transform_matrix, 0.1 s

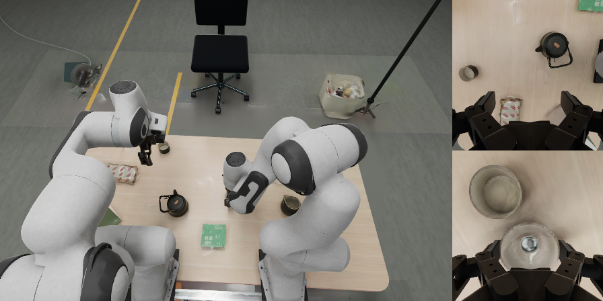R 285 -62 29, -1 -1 -100, -90 43 1, 73. L 336 251 315, 0 0 -100, -100 0 0, 85. Camera -178 -17 1121, 55 -1 -84, 0 -100 1
right matrix: -0.429 -0.903 -0.009 0.285 -0.903 0.429 -0.006 -0.062 0.009 0.005 -1.000 0.029; gripper: 0.073
left matrix: 0.000 -1.000 -0.002 0.336 -1.000 0.000 0.002 0.251 -0.002 0.002 -1.000 0.315; gripper: 0.085

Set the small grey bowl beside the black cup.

right matrix: -0.437 -0.899 -0.005 0.289 -0.899 0.437 -0.006 -0.054 0.008 0.002 -1.000 0.025; gripper: 0.033
